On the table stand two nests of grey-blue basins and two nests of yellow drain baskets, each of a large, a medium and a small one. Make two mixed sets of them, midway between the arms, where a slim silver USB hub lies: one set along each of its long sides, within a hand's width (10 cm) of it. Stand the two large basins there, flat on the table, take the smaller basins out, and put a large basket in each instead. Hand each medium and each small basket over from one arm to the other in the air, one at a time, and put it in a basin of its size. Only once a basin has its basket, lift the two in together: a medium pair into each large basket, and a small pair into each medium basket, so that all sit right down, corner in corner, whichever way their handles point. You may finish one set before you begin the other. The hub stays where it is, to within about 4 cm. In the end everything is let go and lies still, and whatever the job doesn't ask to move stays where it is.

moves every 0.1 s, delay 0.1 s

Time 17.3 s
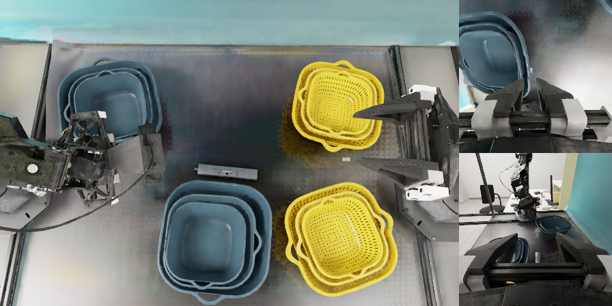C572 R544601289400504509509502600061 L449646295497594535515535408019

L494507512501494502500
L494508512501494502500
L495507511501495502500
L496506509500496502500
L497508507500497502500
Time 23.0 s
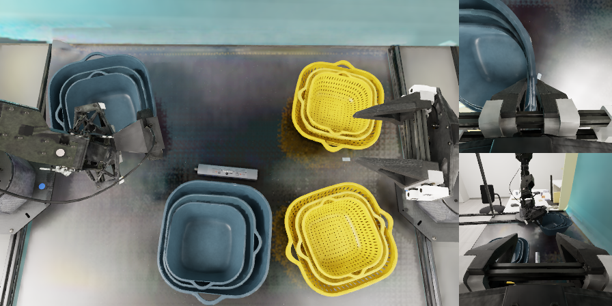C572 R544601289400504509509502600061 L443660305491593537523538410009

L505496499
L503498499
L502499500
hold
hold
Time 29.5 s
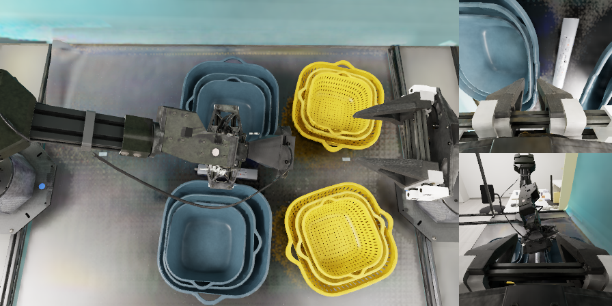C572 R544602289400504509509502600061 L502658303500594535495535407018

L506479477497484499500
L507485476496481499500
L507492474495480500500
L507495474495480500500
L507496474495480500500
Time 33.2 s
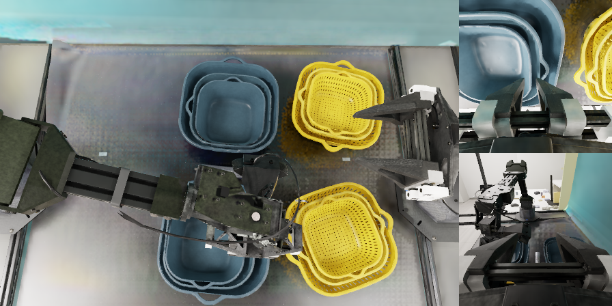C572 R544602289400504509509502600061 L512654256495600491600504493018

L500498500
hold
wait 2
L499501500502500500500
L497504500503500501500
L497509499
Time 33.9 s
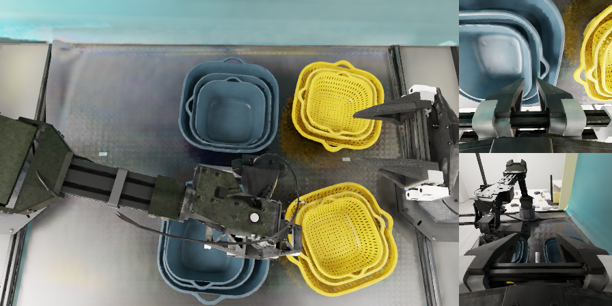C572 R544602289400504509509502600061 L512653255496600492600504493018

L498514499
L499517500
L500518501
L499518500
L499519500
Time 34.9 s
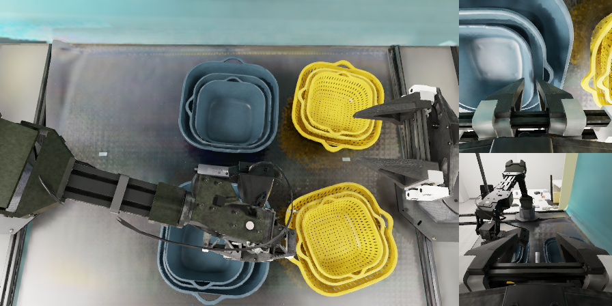C572 R544602289400504509509502600061 L511660255496600493600503493018

L498508501
L499506500
L499505500
L499505501
L499505501
L499504501
L499504501
L499504501
L499504501
L500503501
hold
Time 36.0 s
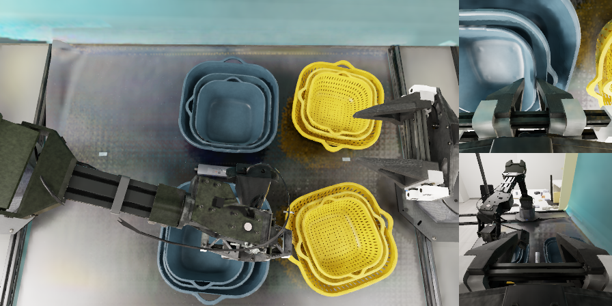C572 R544602289400504509509502600061 L510662255495600494600504493018

hold
hold
hold
L501500499501500507483
L502500499501501513483
L503498500501501512495
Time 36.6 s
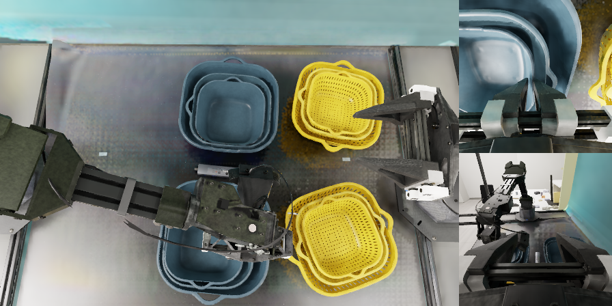C572 R544602289400504509509502600061 L510663255490599495599510492005

L503499500500500509500
L502499501500500504500
L502499501
L502493500
L502487500
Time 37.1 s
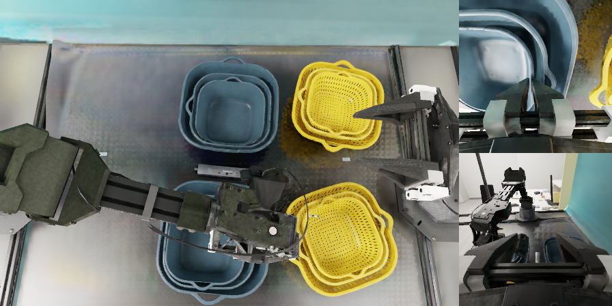C572 R544602289400504509509502600061 L510663255479598496598520492002

L502475500
L503466500
L503455500
L502449500
L503452500
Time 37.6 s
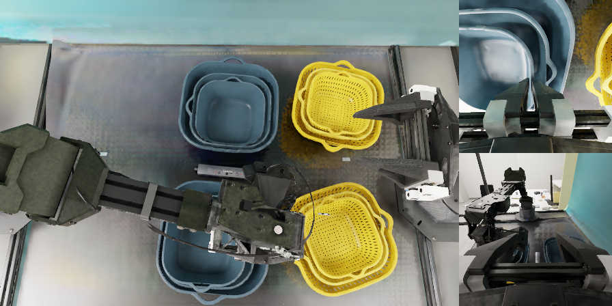C572 R544602289400504509509502600061 L510655255477597496597523491002

L502458500499500497499
L502470500499500497499
L502481500
L502486500
L502488500
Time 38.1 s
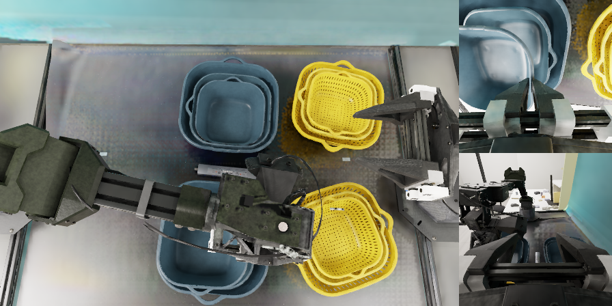C572 R544602289400504509509502600061 L510645255477597496597522491002

L502488500
L501490500
L501492500
L501495500
hold
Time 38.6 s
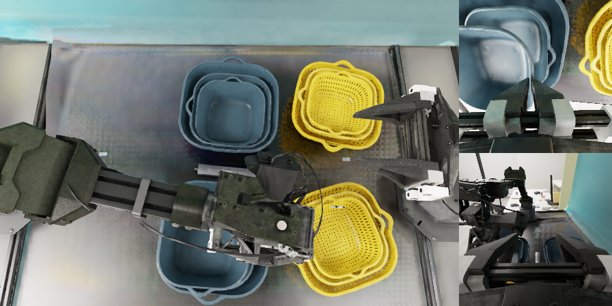C572 R544602289400504509509502600061 L510643254479598496597520491002

hold
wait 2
L498497503
L495494505
L489495511
L485498517
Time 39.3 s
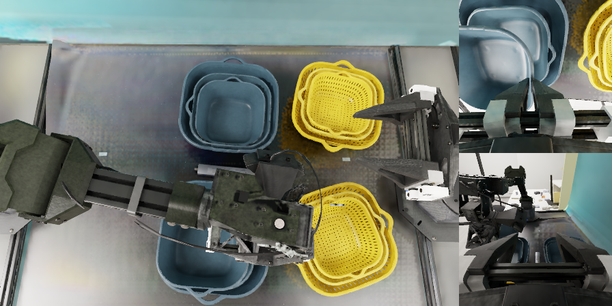C572 R544602289400504509509502600061 L510640255480598495598519491002

L482500522501500501499
L481502524
L478503525502500501499
L477505526
L475506528
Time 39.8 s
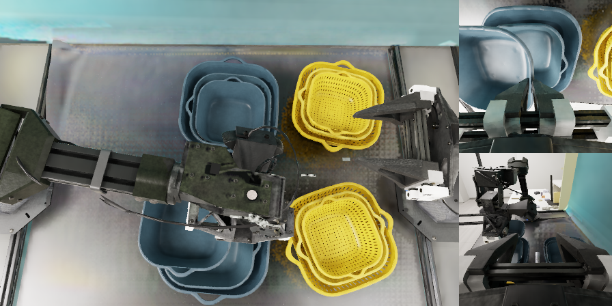C572 R544602289400504509509502600061 L502638263481598496598518491002

L474506529502500501499
L471507532503500502499
L469507533503500502499
L479508523
L479509523
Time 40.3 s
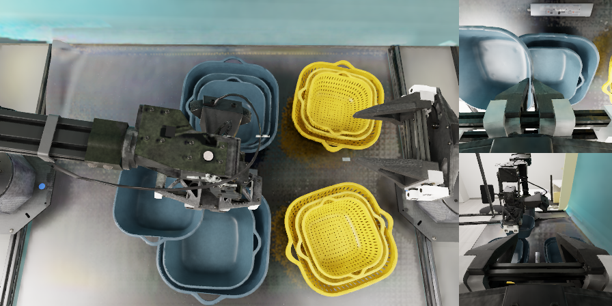C572 R544602289400504509509502600061 L491637275482598499598517492002

L474512525
L478511523
L477514526502500502499
L473518527502501502499
L477517523502500503499
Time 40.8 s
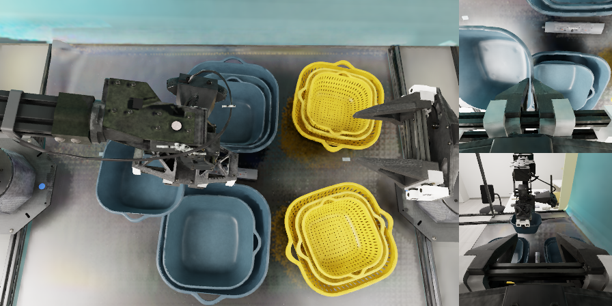C572 R544602289400504509509502600061 L482638284483599500598517492002

L478522523502500503499
L476529524502501503499
L479528521501501503499
L482534517501500503499
L484538514502500503499
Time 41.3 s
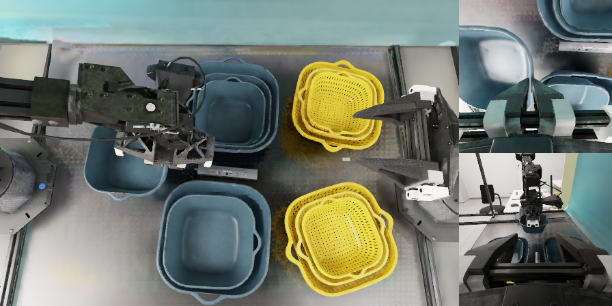C572 R544602289400504509509502600061 L474644293484599502598516492002

L486539511501501503499
L489531508501501503499
L491529505501501504499
L492529503500501505499
L492530502500500505499
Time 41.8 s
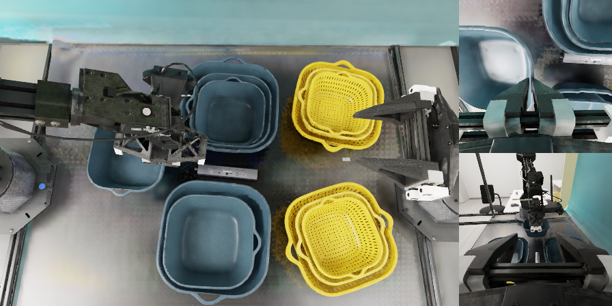C572 R544602289400504509509502600061 L472653296486599504599514492002

L492528503500500505499
L492525503500500505499
L492522502500500505499
L492521502500500505499
L492522502500500505499
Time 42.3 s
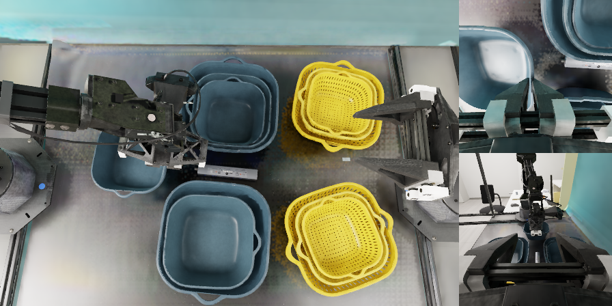C572 R544602289400504509509502600061 L472658297486599504599514492002

L492523502500500505499
L491522502500500505499
L491519502500500505499
L491516501500500505499
L491514501500500505499
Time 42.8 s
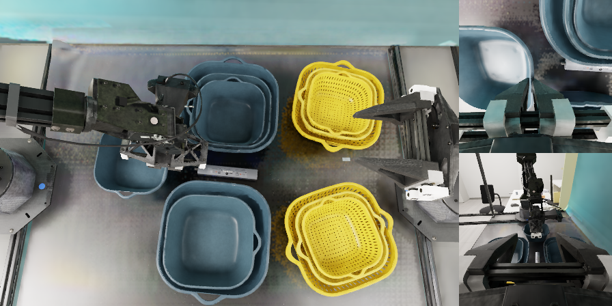C572 R544602289400504509509502600061 L472661297486599504599514492002

L491514501500500505499
L491514501500500505499
L492514502500500505499
L494511501500500504499
L496507501
L498503501
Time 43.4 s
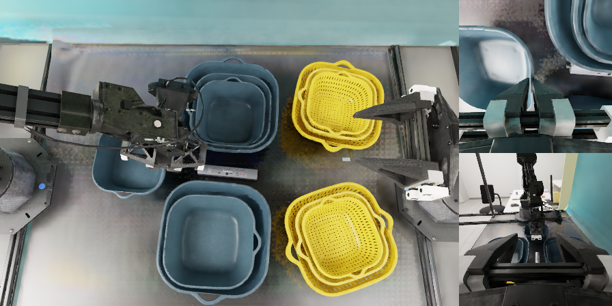C572 R544602289400504509509502600061 L470664297482598504598518492002

hold
hold
hold
hold
R496504496497499496460 L500500500500500500515
R491509493494497492460 L500500500500500500515
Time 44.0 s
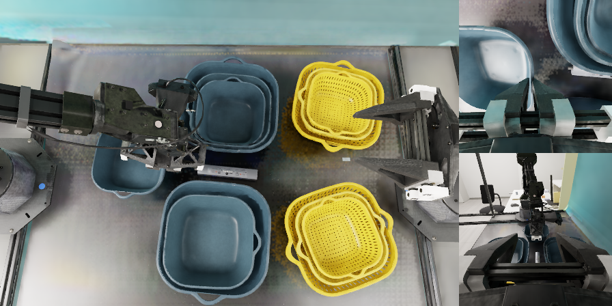C572 R544602289401505509509503600054 L470664297482598504598519492004

R486511487492496488467 L500500500500500500511
R485513483491495486486
R485513481491495485495 L501492499
R485514480491495485500 L503485499
R486515479491496484500 L507475498500503499500
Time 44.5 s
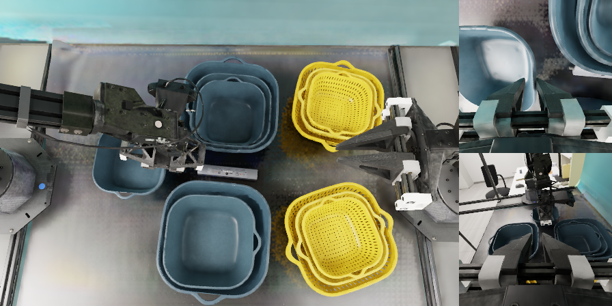C572 R539609285403526502506515599014 L469664297480598504598520492016

R488516478491496484500 L511467498500505497500
R490516478493496483500 L514470495500512494500
R491516478494496483500 L516478493499518493500
R492515477494497483500 L517483489499522493500
R494515477494498483500 L518485489499522493500
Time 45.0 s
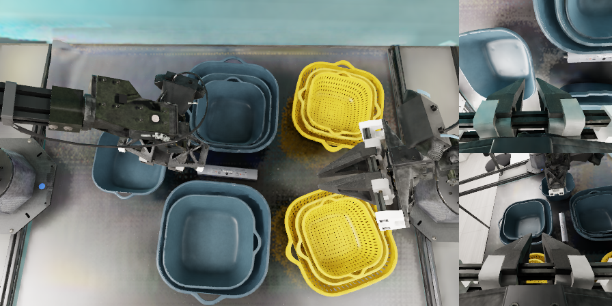C572 R535619276414551493508527596014 L472656296483598505596518477016

R496516477496498483500 L519486488498522493500
R496515477497498483500 L520487488498521493500
R498515478497499482500 L520488488498521493500
R500515478498500482500 L519489487497522493500
R502516478499500482500 L520489486496522493500
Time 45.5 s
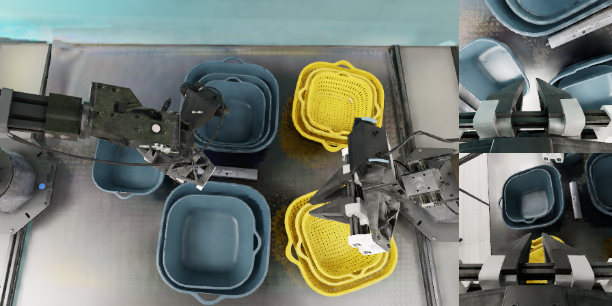C572 R534629267433574488518531593014 L478653292490599507583512446016

R503515477500500482500 L519489486496521493500
R504514477501501482500 L520489486496521494500
R505513477501501482500 L519490486496521494500
R507513478503501483500 L519492486496521495500
R508513479504502483500 L519493486496521495500
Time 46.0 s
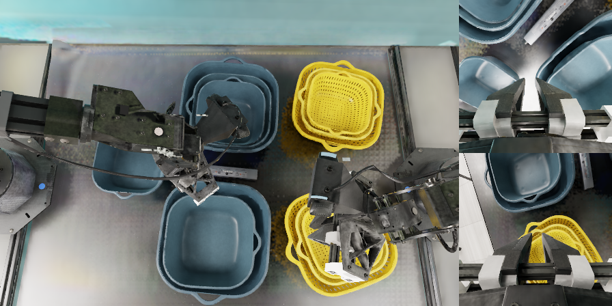C572 R537638258458590490530524592014 L483651287498600503561504421016

R510512479505502483500 L519493485495522496500
R511511481506502483500 L519493485495522496500
R511510482507502484500 L519492485495521496500
R511510482508503485500 L519493485495521496500
R513509483510503485500 L518494484495521497500
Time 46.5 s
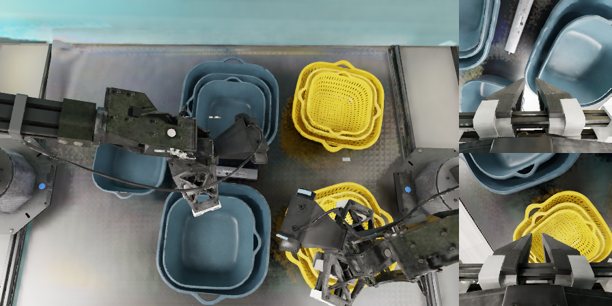C572 R542646250486599499541506591014 L490650282501600497531496405016

R512507484510503487500 L518494485495520497500
R508503489507501492500 L514494488496514497500
R507501491506501494500 L512496489497512498500
R507500492506501494500 L511497490497512498500
R506500492506501495500 L511497490497511498500
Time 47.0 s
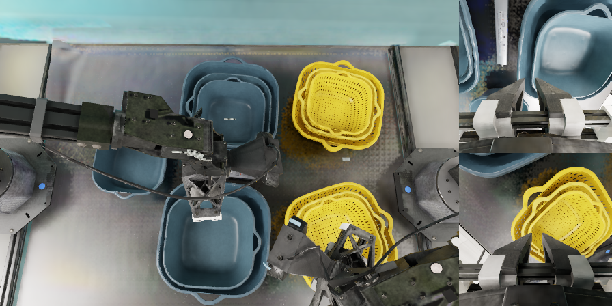C572 R547651245505599512545487588014 L494650279499600491507491401016

R505499493506500496500 L510497491497510497500
R503497495503500498500 L509495492498506497500
R503496496503500499500 L507498494498503497500
R504497496504500498500 L506500494499502497500
R505498495505500498500 L506502495
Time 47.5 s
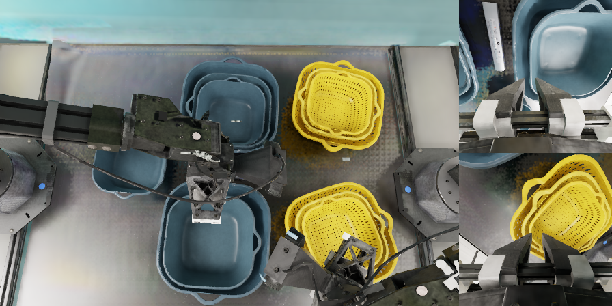C572 R549653244513597519546477586014 L495651278499599489497489401016

R504497495504500498500 L504502495
R502495496 L503501495
R500493498 L502499495
R500493498 L502499495
R500493499 L501498495
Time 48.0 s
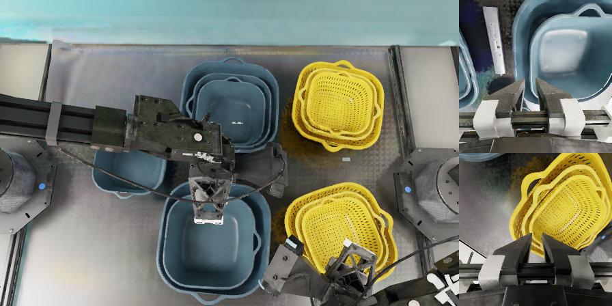C572 R550654243516596522546472584014 L496652278500599489497489401016

R500494498 L501498495
R499495499 L501498496
R499495500 L501498497
R499496500 L501498498
R500498500 L501498499
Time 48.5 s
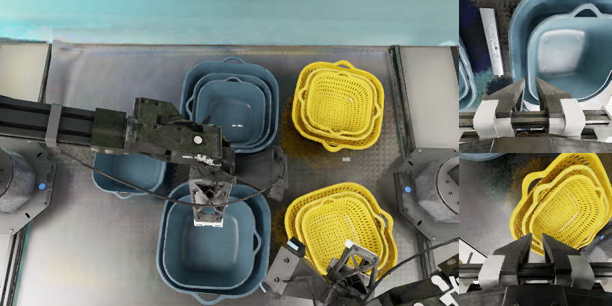C572 R550653242515596523546473585014 L496653276500599489496489401016

hold
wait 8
R501502499499498501500 L500502501499500501500
R503504499499497502500 L499504501498500501500
R504507500499498502500 L500510501
R503509501 L500514502
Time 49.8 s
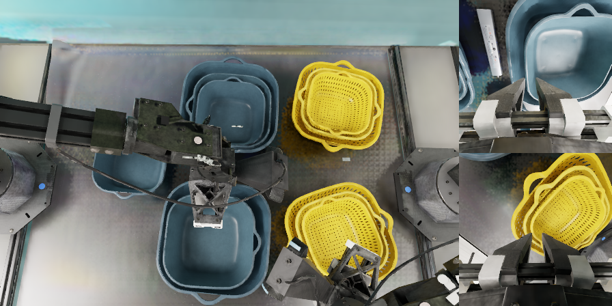C572 R550653242512597522545475586014 L497652276501599487495487401016

R502510501 L498521503
R502510502 L497525504
R503508502 L497520503
R503512502 L497518502
R503515502 L497517501
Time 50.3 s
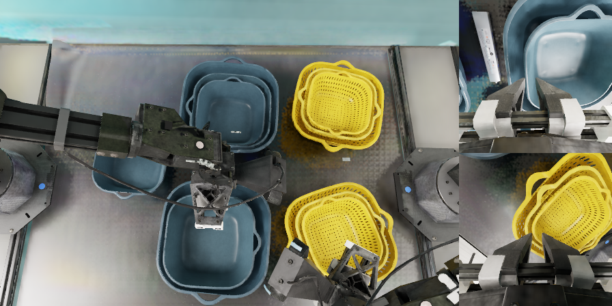C572 R550655242510597521545477586014 L497658275502599487495487401016

R503514502 L497516501
R504513504 L496512501
R505513506 L496509501
R505514506 L497508501
R505514507 L497507501
